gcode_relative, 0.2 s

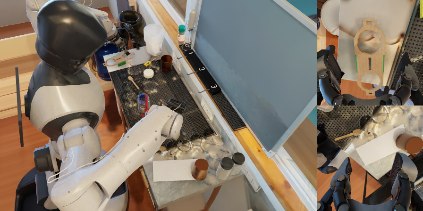R 341 -284 224, 27 26 -93, 71 -71 0, 71. L 346 478 84, 41 9 -91, 19 -98 0, 100. Camera 106 -749 1082, 22 58 -78, 93 -36 0

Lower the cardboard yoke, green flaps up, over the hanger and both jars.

T1 G91 G1 X0.0 Y0.0 Z0.0 A0.0 B0.0 C0.0 S71.6
T2 G91 G1 X0.0 Y0.1 Z-0.7 A0.0 B0.0 C0.0 S102.0
